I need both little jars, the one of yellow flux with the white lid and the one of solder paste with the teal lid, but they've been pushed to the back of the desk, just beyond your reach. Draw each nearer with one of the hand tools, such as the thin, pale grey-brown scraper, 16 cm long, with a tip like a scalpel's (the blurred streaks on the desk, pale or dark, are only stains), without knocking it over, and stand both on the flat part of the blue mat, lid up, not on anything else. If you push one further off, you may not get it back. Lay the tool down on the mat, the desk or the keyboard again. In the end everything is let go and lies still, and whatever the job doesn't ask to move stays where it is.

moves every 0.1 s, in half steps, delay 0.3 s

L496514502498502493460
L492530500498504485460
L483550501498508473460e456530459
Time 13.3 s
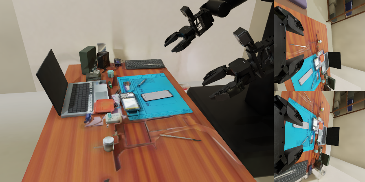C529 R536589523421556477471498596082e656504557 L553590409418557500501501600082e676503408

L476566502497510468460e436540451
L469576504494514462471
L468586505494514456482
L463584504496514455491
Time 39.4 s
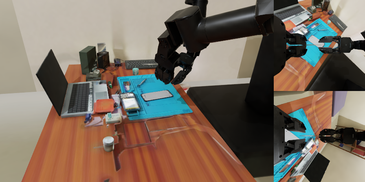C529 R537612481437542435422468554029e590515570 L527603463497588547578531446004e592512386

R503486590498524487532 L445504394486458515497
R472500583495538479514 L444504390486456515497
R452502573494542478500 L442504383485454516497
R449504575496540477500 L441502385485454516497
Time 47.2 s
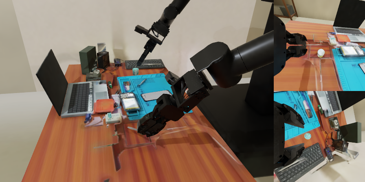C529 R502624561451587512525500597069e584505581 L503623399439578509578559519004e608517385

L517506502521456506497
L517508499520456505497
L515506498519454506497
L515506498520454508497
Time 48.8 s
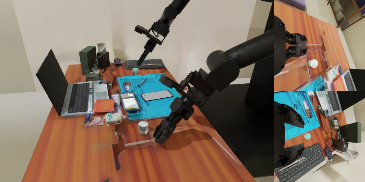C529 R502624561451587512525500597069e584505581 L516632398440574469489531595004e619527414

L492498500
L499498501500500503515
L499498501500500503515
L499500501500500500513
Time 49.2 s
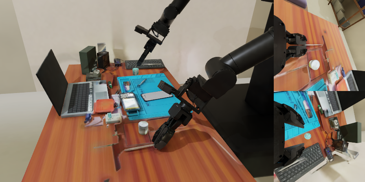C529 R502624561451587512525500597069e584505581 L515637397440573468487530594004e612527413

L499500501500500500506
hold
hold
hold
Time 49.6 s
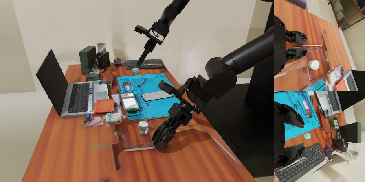C529 R502624561451587512525500597069e584505581 L515637397439573468487530594016e612527413

hold
hold
hold
hold
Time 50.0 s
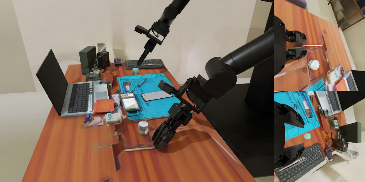C529 R502624561451587512525500597069e584505581 L515637397439573468487530594017e613527412

hold
L509484505
L516468509
L522448520504502498540
L524434530510502495540e564494458
L498452552521506489540e517494458
L473478573531512485527
L459486571532510486516
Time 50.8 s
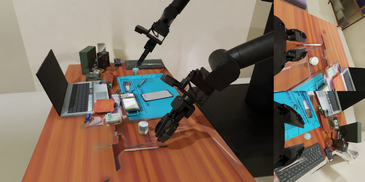C529 R502624561451587512525500597069e584505581 L518629402440575471488528595034e620527410

L457488555528508488508
L469492537519506491500
L477494525514504494500e463492482
L490498510506502497500e478494482
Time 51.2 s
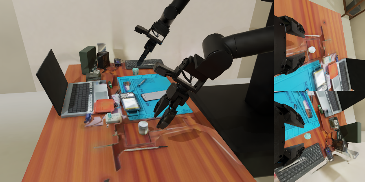C529 R502624561451587512525500597069e584505581 L514626416447584492497508600069e618526406

L494498495
L497498494
L496496496
L494496495
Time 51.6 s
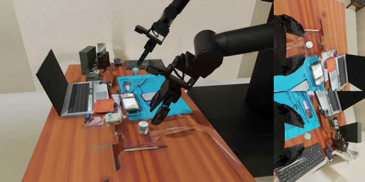C529 R502624561451587512525500597069e584505581 L511625421451587500499499600070e611525404

L494496495
L496496496
L497498497
hold
hold
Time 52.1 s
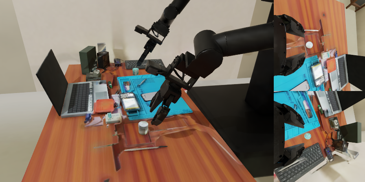C529 R502624561451587512525500597069e584505581 L511625421451587500500500600070e611525404

hold
L489520500
L477540501
L475548507
L473548505
L477538504e443486515
L480530504e447484510
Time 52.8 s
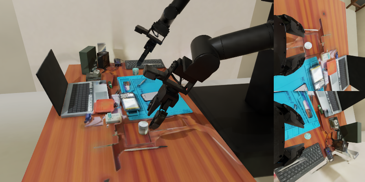C529 R502624561451587512525500597069e584505581 L508630420450587500499500600070e606524406

L486516501500502500460
L494504503501502499460
L499500504501500499460
L502500504500500500471
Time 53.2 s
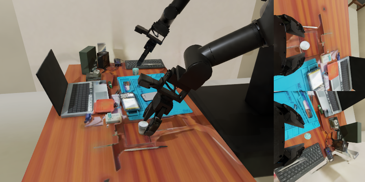C529 R502624561451587512525500597069e584505581 L504637420450587499499500600070e597522409

L504502504501500499482
L504502504501500499482
L504502504501500499482
L504502501
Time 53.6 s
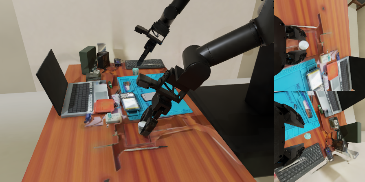C529 R502624561451587512525500597069e584505581 L503638420450587500499500600039e595522409

L504502501
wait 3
L506480505
L509458511
L518440536500502503490
L531434561499506501490
L550460596500510500490
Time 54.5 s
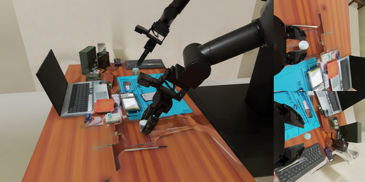C529 R502624561451587512525500597069e584505581 L504636421451587500499499600039e597522408

L558484608501512501490e541510508
L570500622501514499490e535508516
L562496621501514501490
L551494616502512504490
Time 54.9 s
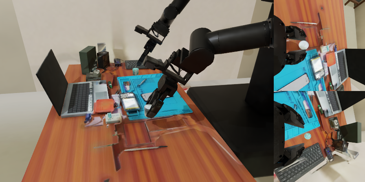C529 R502624561451587512525500597069e584505581 L511625435451587502504500600039e609525407

L549500606500512503490
L534522578500508503490
L520538554e484500523
L511544526e476498514
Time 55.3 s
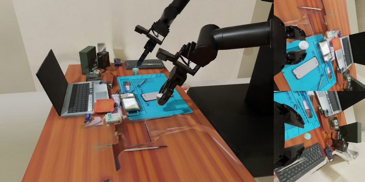C529 R502624561451587512525500597069e584505581 L524625456452587506512500599039e614527411

L498536511
L489526506
L489520503
L489508500
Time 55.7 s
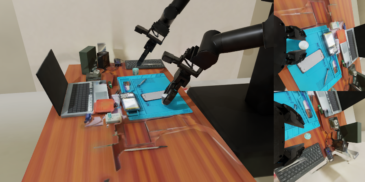C529 R502624561451587512525500597069e584505581 L531634468452588508516500599039e613527417

L490500499e488498492
L491498497500502503524e490498490
L491498497500502503524
L493498496500500503521
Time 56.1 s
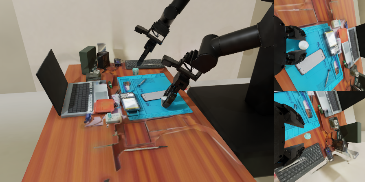C529 R502624561451587512525500597069e584505581 L530637469452587508516499599039e611527419

L491498497500500503510
L494498500
L496498499
L496498499
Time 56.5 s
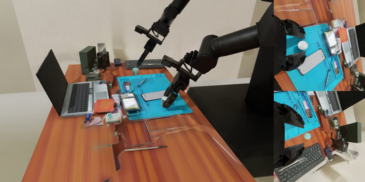C529 R502624561451587512525500597069e584505581 L530637468452587509517500599060e610527418

L497498500
L497498503
hold
hold
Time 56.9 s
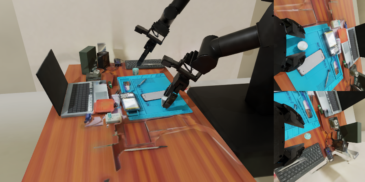C529 R502624561451587512525500597069e584505581 L530637468451587509517500599062e610527418

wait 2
R492522503 L508478500
R482542508 L517458497
R481552509 L538436483
R479552513 L548418471
R481542512 L551412457
R486532512 L550418446e549482418
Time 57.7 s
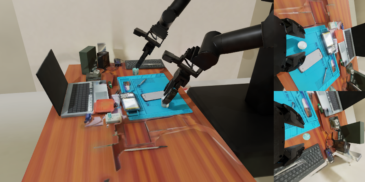C529 R499629561451586512525501597069e582508576 L530630468450586509516499599062e614527413

R492516509 L541440450e536482435
R499506504 L530458465
R501502501500502500460 L521482484
R501502499500500500460 L511498491
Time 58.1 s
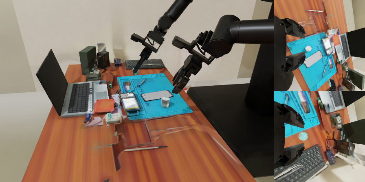C529 R496636562451586512525501597069e577512567 L538614461450586509516499599062e623525400

R501502499500500500460 L508504497
R501502499500500500473 L508504497
R501502499500500500482 L507504496
R501502499500500500482 L507504496
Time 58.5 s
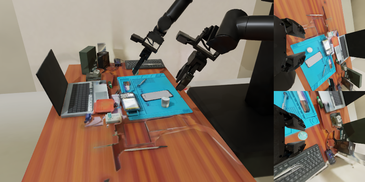C529 R495636563451586513526500597046e577512566 L541609457450586509516499599062e627523395

R501500499499500499482 L506502497
R503500500 L504502498
R503502500
hold
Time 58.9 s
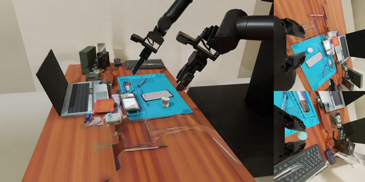C529 R495636563451586513526500597038e577512566 L541609457450586509517499599062e627523395

hold
R505480494
R510458490
R524438465499496501490
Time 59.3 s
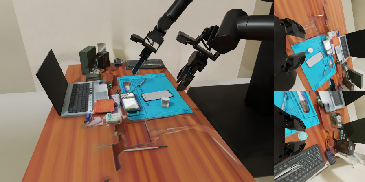C529 R495636563451586512526501597038e577512567 L541609457451587509517499599062e627523395

R542430438499490501490
R564456404497480500490
R577480391497476500490
R591496388499476499490
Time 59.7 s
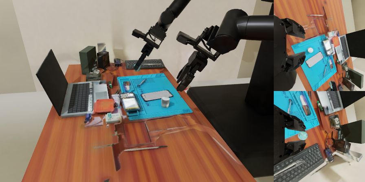C529 R500628560452586513525499597038e581508575 L541609457451587509517499599062e627523395

R591498393499476499490
R581500401497478500490e535516494
R576504407497478500490e534520487
R558526431499486499490
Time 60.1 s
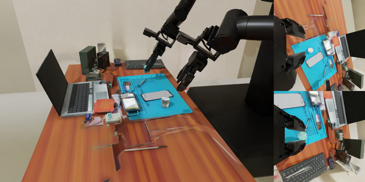C529 R515623540450586505509499600038e588507580 L542609457451587509517499599062e627523395

R537542455499492499490
R522546479
R511542497
R502534504
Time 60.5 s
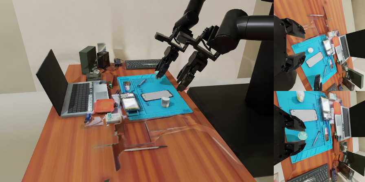C529 R528627523450586497496501600038e593511577 L542609457451587509517499599062e627523395

R500526503
R494512503
R496502502
R496498502501500501524
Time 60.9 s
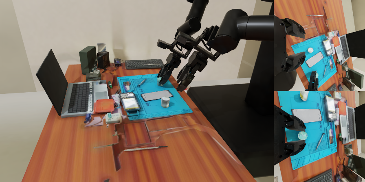C529 R531635521450587497495501600038e594515572 L542609457451587509517499599062e627523395

R496498502501500501524
R496498499500500500521
R496498499500500500509
hold
